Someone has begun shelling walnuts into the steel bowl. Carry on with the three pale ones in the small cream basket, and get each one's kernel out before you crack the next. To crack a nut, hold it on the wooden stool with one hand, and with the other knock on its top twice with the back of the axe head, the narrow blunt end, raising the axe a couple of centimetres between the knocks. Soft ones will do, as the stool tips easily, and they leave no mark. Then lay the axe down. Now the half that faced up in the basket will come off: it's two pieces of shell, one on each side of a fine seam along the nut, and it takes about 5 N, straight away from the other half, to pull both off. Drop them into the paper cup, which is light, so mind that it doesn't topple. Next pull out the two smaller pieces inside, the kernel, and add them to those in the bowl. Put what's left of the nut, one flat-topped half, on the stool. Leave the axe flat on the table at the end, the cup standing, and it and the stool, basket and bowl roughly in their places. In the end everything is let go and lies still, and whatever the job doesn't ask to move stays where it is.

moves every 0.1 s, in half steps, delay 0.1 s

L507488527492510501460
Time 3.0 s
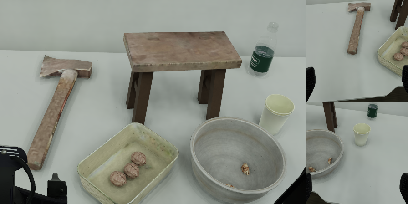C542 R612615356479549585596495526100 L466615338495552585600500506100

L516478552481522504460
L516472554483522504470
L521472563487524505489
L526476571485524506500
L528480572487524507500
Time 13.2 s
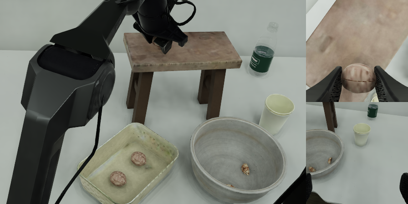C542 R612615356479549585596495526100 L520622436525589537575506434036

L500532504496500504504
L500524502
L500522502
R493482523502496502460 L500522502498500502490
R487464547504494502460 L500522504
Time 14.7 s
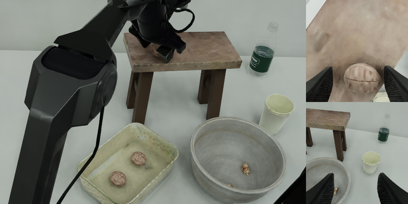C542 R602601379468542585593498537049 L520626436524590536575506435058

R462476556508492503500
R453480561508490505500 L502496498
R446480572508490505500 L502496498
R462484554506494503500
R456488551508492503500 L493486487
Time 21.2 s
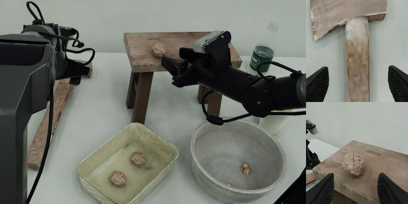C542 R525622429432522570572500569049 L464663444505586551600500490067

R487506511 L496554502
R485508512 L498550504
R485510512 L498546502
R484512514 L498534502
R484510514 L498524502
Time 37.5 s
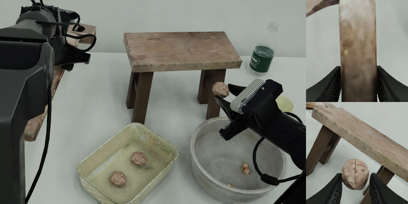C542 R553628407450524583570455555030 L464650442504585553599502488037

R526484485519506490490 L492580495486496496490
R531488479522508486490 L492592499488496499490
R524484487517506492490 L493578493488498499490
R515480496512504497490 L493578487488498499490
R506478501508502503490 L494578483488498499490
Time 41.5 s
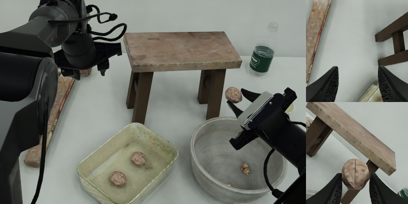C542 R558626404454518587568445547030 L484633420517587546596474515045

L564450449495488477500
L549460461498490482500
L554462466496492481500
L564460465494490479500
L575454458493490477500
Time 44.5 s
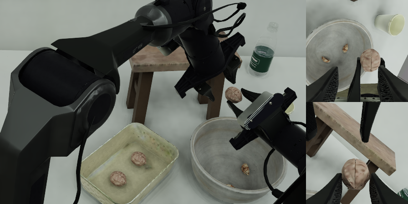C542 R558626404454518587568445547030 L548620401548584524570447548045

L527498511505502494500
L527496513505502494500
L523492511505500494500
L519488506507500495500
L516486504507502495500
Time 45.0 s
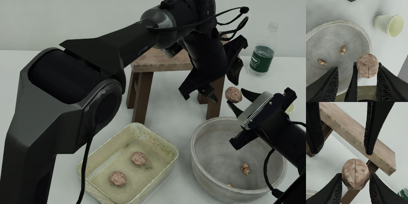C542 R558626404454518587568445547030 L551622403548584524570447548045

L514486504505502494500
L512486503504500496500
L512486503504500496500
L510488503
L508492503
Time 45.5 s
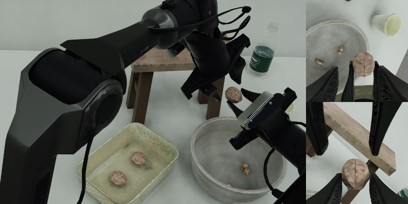C542 R558626404454518587568445547030 L552621403549583524569445547045

L504496502
hold
hold
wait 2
L506508503496502500500
L509514507494502499500
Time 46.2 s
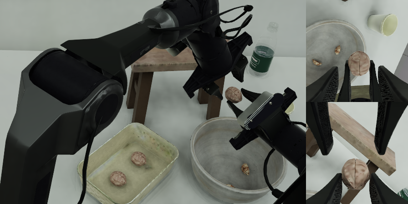C542 R558626404454518587568445547030 L553620403550583525569444546045

L511518507492504499500
L508518503490504499500
L502518500492502501500
L500518500
L500518504
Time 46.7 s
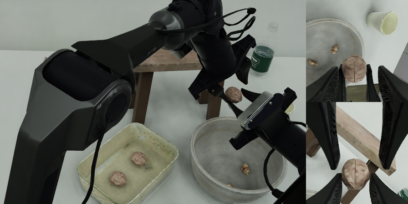C542 R558626404454518587568445547030 L556623405552583522569444547045

L500516504
L498512504
L496506502
L496502502
L496500502
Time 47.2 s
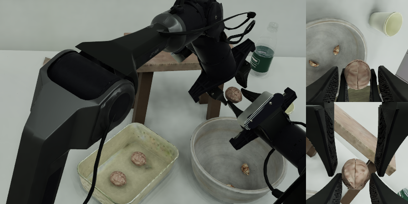C542 R558626404454518587568445547030 L556625405551583521569446548045

L496502502
L496502502
L496502502
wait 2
L498502500500502500471
L498502500500502500471
L500500500500500500477
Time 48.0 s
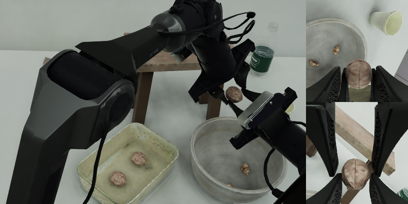C542 R558626404455518587569444547030 L556625405551583521569446548040

L500500500500500500477
L500500500500500500477
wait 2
L496496498
L494490495
L492488495
L491484493
L489480491
L487478489
L485474486
L485472486
R502504500 L485470486
R504506500 L486468484
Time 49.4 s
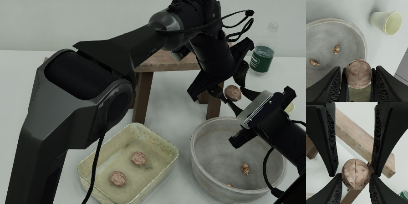C542 R557625404454517587568444547030 L555624405551583521569446548040

R504508500 L484464484
R506508501 L484462484
R506510501 L485466486
R508512501 L487468487
R508514503 L489470489
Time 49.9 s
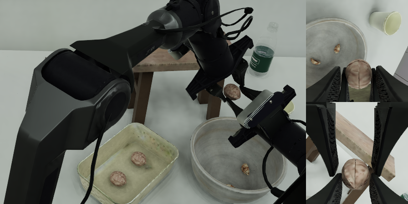C542 R556624404452515587568444547030 L555623404551583521569446548040

R508514503 L489470489
R508512503 L489470487
R508514503496504496490 L491472489
R512520503494504495490 L493478491
R516522504494506495490 L497482492
R518524504493506493490 L499486494
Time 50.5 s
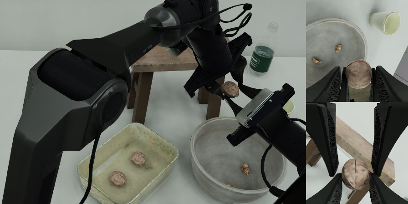C542 R555622403451513586568445547030 L553621404551583521569446548040

R517526506493506493490 L499486494
R517528506493506493490 L499488494
R519528506493506493490 L500490496
R519528506493506493490 L500490496
R519530506493506493490 L506500501
R519530506493506493490 L512510503
R519530506493506493490 L511512505
R519530506493506493490 L513518510
R519528506493506493490 L517524510
R519528506493506493490 L517528510
R517524506493506493490 L519530512
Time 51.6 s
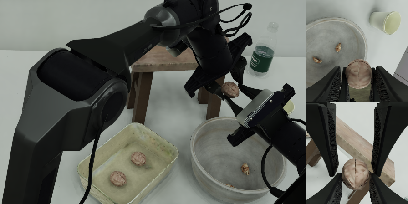C542 R555623403451513586569445547030 L553622404551583521569446548040

R513520506495506493490 L517528512
R509516505494504495490 L513524511502500500514
R506510503 L511518509
R504506502 L509516509
R482478496508496505490 L509518509502500500491
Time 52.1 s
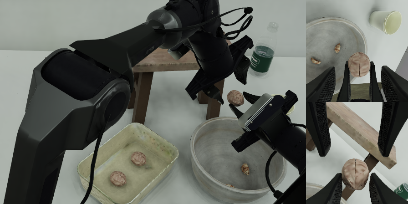C542 R560630404457522588568444547030 L554623404551583521569446548052

R476466495511492507490 L509520509500500500491
R478466498511494507490 L509518509
R480472496509494505490 L507518507
R486478496506496505490 L508514505
R492488497 L506506503
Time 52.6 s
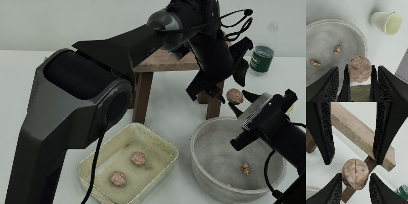C542 R559628404456519588568444547030 L555625405551583521569446548044

R498492500 L500502504
R498496500 L495500508
L495498508
L493500505
L494500503
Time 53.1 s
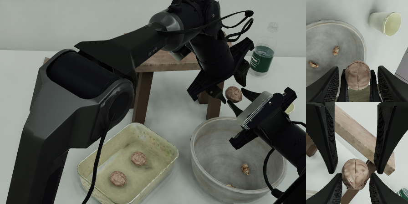C542 R558626404455518587569444547030 L556625406552583521569445547044

L494502503
L494502503
L492502503
L494500499
L496500500
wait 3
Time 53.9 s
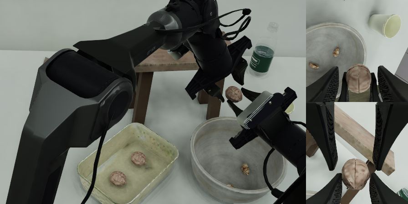C542 R558626404455518587569444547030 L555625407552583521569445547044

hold
hold
L500500500500500500472
L500500500500500500472
L500500500500500500486
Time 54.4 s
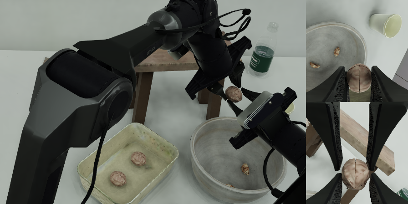C542 R558626404455518587569444547030 L555625407552583521569445548025

L500500500500500500492
L500502500500500500492
L500500500500500500492
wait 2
L496496498
L494490495
L494488495
L491484493
L489480491
L489478491
L487474490
R504504500 L487472489
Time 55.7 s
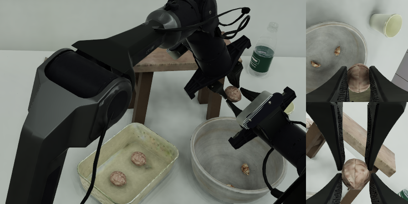C542 R557626404454518587569445547030 L554624406551583520569446548025

R504504500 L487470489
R504504500 L487466489
R504506500 L485464488
R506508501 L485464488
R506508501 L487466489
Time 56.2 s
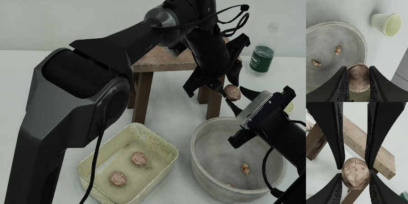C542 R557625404453517587568444547030 L553623405551583520569446548025

R506508503 L489470491
L494482499
L496486502
R496500498 L496486502
R496498498 L496488500
R496498498 L496488500
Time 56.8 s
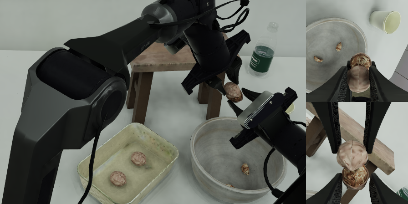C542 R558626404455518588569445547030 L552620404552583520569446547025

R496498498 L496492500
R496498498 L496498502
hold
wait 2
R524500519502508500490
R548498538502516500490
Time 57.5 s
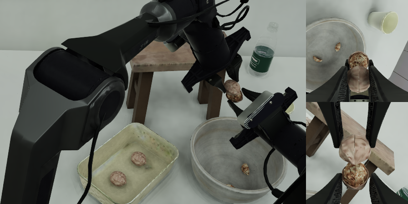C542 R558626404455518588569445547030 L552619404552583521569445547025

R563498547500522500490
R573498548500526500490 L511508511509504505490
R575498547500526500490 L519516524519508508490
R575498545502526500490 L526520533525512511490
R580498543500526500490 L536526536529516511490
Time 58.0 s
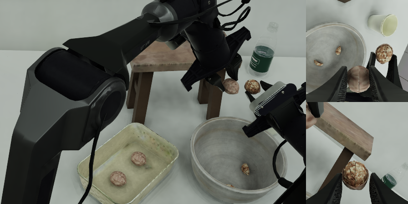C542 R571626413469518593575444536030 L552619406550583524571445544025

R584498542500528500490 L540528537531518512490
R584498538502528500490 L540524535531518512490
R585498534502528500490 L543522533531518510490
R589498532502528500490 L545520533531518510490
R589498530500528500490 L545520531529518509490
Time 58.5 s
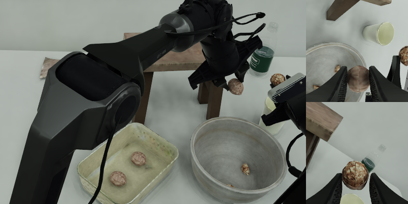C542 R587627421486518597580444522030 L557624412546582534580445525025

R590496526500528502490 L547518529529520509490
R590498522500528500490 L547518527529520509490
R588498520502528500490 L547516525529520509490
R591496514502528500490 L550516524531520510490
R593496512502528500490 L552516522531520510490
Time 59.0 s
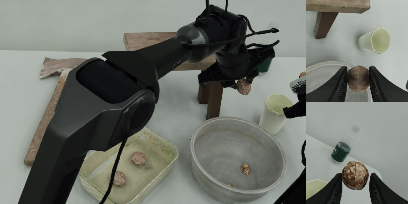C542 R604627425505519598583445507030 L564627418545578543585448506025

R593494510502528500490 L552514522531520510490
R594494505502528500490 L554514520529522509490
R595494501502528500490 L554514520531522510490
R593496500502528500490 L554514518529522507490
R593496494502528500490 L554516518529522507490
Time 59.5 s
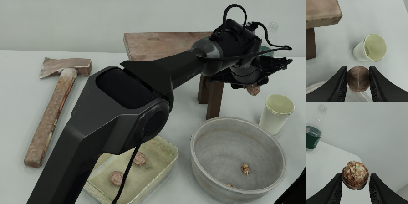C542 R624627427524519595583445490030 L573630423545572552588456484025

R594494490502528500490 L556516518531522508490
R592496488502528500490 L557516516531522508490
R561496491502520500490 L564518519535524510490
R533494496502512500490 L572522522539526510490
R516494498 L576530525541528513490
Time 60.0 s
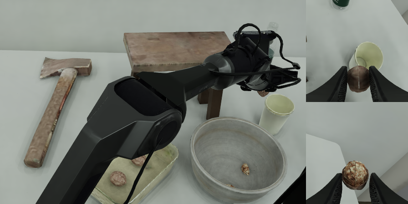C542 R638627425537519591581445479030 L581633427548565559588466466025

R512494499 L577536527543530513490
R510494499 L569538528541528511490
R510494499 L560536523537524508490
R508494501 L550530518531520508490
R506494501 L539518508522516504490
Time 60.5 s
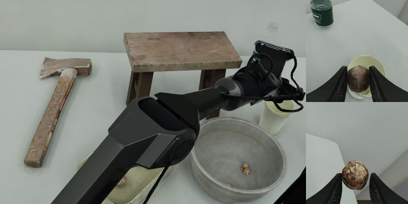C542 R639627425539519590580445477030 L592642435553553567583487445025

R502494502 L536514504518514502490
L534512500518514502490
L534514500516512502490
L530516497514512502490
L531516495514512502490
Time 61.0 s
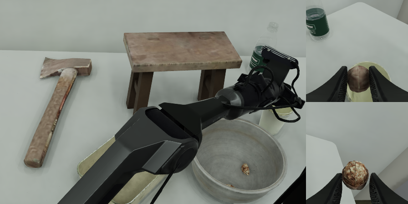C542 R640627425539518590580445476030 L596644437555548568580494440025

L531514495514512502490
L531512495514512502490
L527510493510510501490
L523508491508508499490
L521504490506506499490
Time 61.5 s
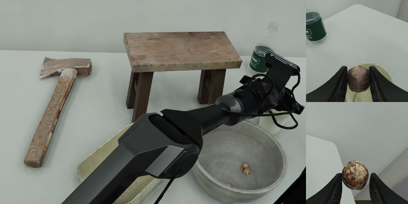C542 R640627425539518590580445476030 L598647438556545569577500437025

L519502490504506498490
L519506488500506498490
L517506488500506498490
L517506488
L515504490
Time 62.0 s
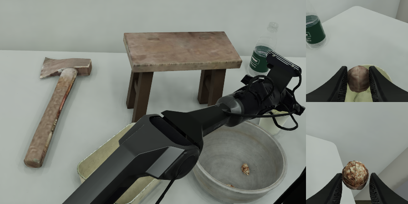C542 R640627425539518590580445476030 L599647438557544569576502436025

L511502493
L504498496
hold
hold
hold
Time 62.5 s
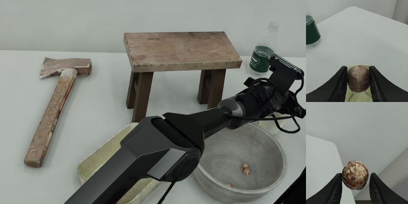C542 R640627425539518590580445476030 L601647437559544568575501434025

hold
L498500500500498500518
L498500500500498500518
L498500500500500500511
L500500500
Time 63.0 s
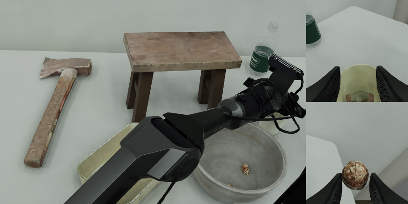C542 R640627425539518590580445476030 L600647437559544568576501435041

hold
L500494500
L500496500
L500496502
hold
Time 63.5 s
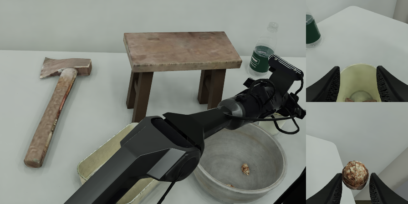C542 R640627425539518590580445476030 L600647437559544568575501434041

hold
L482480496487490494500
L465460490475482489500
L450450482463476488500
L442450477457474487500
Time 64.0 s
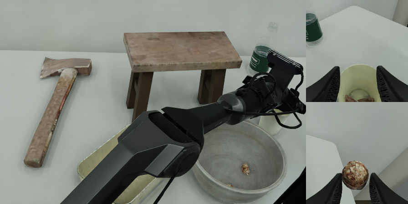C542 R640627425539518590580445476030 L598643435557546568578494438041

L437462473455474487500
L433470470455472489500
R470500503500490500490 L434480475459474489500
R439500507500482500490 L440486477463476492500
R420500509500476500490 L446492482467480492500
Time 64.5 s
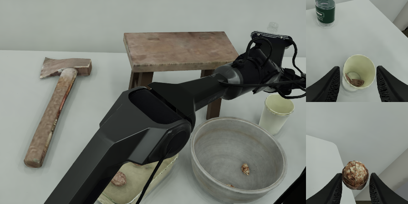C542 R638627426538518591580445478030 L587632429552558563585471456041

R413500506500474500490 L448494482468480494486
R411500504500472500490 L446494480468480494486
R411500502500474500490 L448496480468480494493
R410500498500472500490 L448496478469480492500
R406500493500472500490 L448496478469480492500
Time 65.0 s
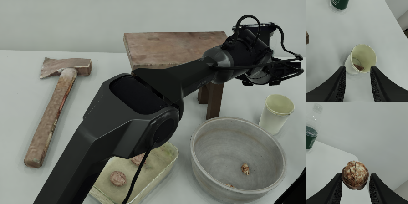C542 R620626427521518596583445492030 L578627425549566557587459474028

R410500492500472500490 L448496478469480492500
R409500488500472500490 L448496478469480492500
R409500484500472500490 L448496476469480492500
R409500482500472500490 L453498475469482492500
R410502478500472500490 L453496473469482492500
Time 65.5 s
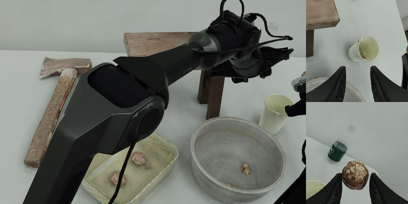C542 R601626425502518598583445509030 L569623420547573550585448495028

R410502474500472500490 L453496471469482492500
R413500472500472500490 L453496473469482492500
R413500466500472500490 L455496471469482492500
R414502462500470500490 L455496467467482492500
R416502462500472500490 L458496465469482492500
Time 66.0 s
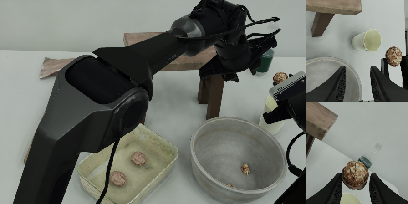C542 R583626420484518597580445524030 L561619414547578542581443515028

R418502459500472500490 L458494463467484492500
R419502453500472500490 L458492461467484492500
R423502453500472498490 L460494459467484492500
R425502449500472498490 L461492455467486492500
R429502448500472498490 L463492456467486492500
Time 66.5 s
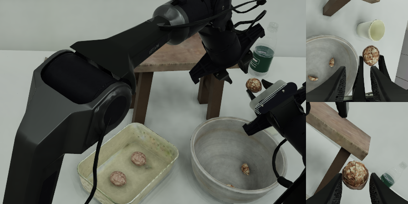C542 R567626411466517592574445538030 L554614407550581532573441534028

R433504448500474498490 L467492456469488492500
R452504458500480498490 L474496467476490495500
R473504475498488498490 L490518485484494498500
R489504487498494498490 L502534498490498501500
R495504491 L506536503492498503500
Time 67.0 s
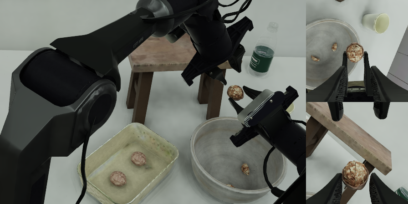C542 R558625405456517588570444545030 L551612402552582525568443546028

R497506494 L509538507494500503500
R497506494 L511540509494500503500
R497506494 L511538507
R497506494 L511534507
R498506496 L513532506
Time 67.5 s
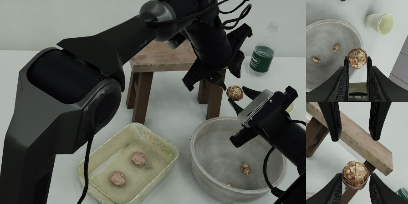C542 R558626404456518588569444546030 L552616404551582525568444547028

R500504498 L513532506
L514532504
L510528501
L508522499
L506520499
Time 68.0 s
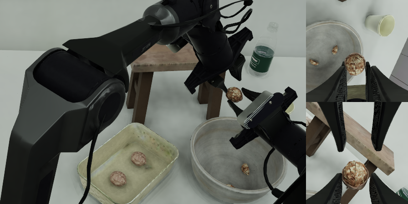C542 R558626404455518588568444547030 L553619405551582525568443547028

L506520499
L506520497
L504520496
L504514498
L502510498
L500506498
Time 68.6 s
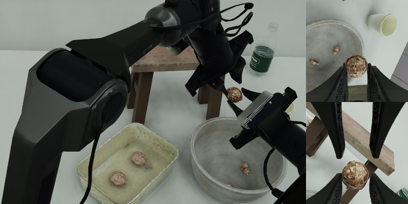C542 R558626404455518587568444547030 L554621405551583524568445547028

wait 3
L502508502
L505514507502502500500
L507518509
L507516509
L507514507
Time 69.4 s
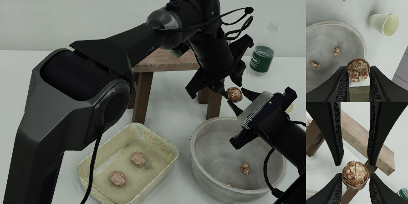C542 R558626404455518587568444547030 L554623405551583523569445546028

L507514507
L507514507
L505512507
L504508504
L502502502
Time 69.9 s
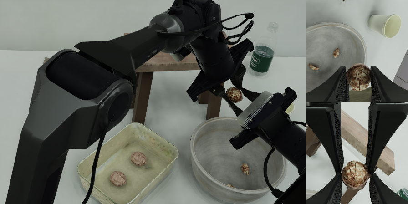C542 R558626404455518587568444547030 L556626406551583523569445546028

hold
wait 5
L502502502502500502482
L502502502502500502482
L500502500500500502491
L500500500500500502491
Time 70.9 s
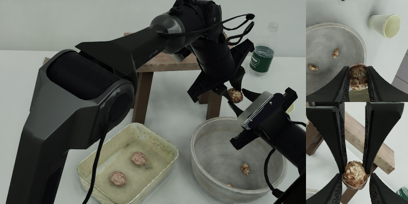C542 R558627404455519587568444547030 L556626406551583523569444546020

L500500502500500502491
hold
R498498500
R496498498 L496496498
R496498500 L492490495
